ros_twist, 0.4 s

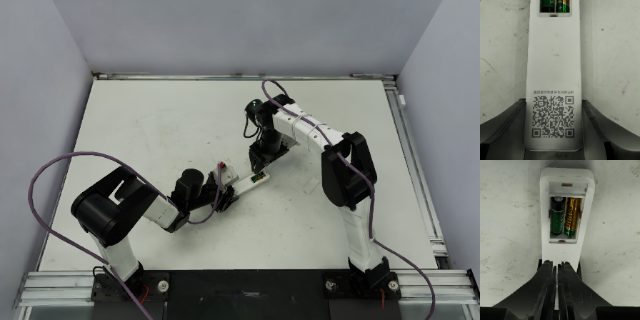R 328 -39 66, -4 2 -100, -83 -56 2, 0. L 274 37 19, 48 -78 -41, -85 -53 1, 36. Camera -159 13 945, 51 0 -86, -1 -100 -1

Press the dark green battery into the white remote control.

right_twist: {linear: {x: -0.005, y: 0.007, z: -0.031}, angular: {x: 0.05, y: 0.03, z: 0.00}}
right_gripper: {position: 0.000}
left_twist: {linear: {x: 0.000, y: 0.000, z: 0.000}, angular: {x: 0.00, y: 0.00, z: 0.00}}
left_gripper: {position: 0.000}
